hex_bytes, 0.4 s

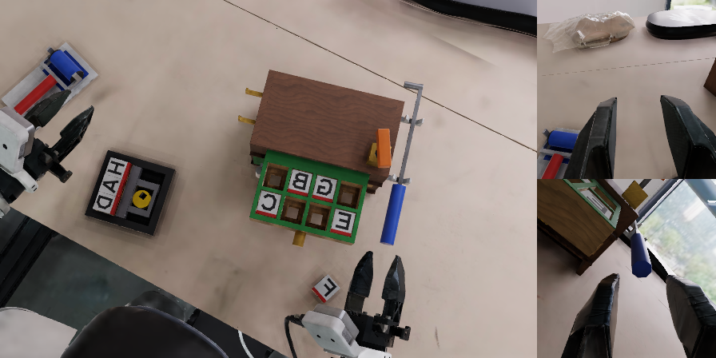R 133 738 42, 24 0 97, 69 -71 -17, 35. L -225 692 222, 57 21 80, 81 -1 -58, 30. Camera 832, 0 98 19, 100 0 0

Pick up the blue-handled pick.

80480B9107FF7F77A390D800800800800800800A0C
